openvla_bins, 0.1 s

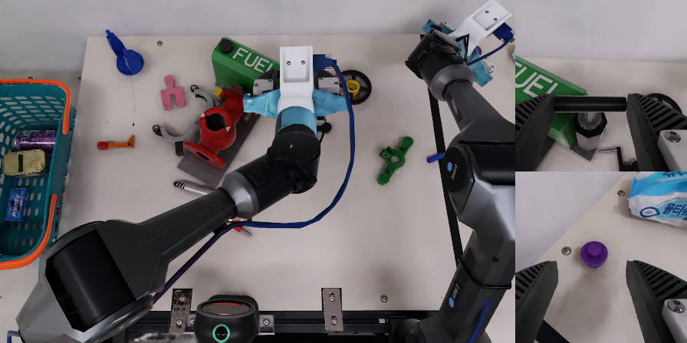R 444 -253 756, 66 -28 70, 59 77 -24, 59. L 67 -167 635, 8 -66 75, 99 1 -10, 64. Camera 709, -1 -28 -96

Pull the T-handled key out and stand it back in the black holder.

128 128 128 128 128 128 157 128 128 129 128 128 128 142
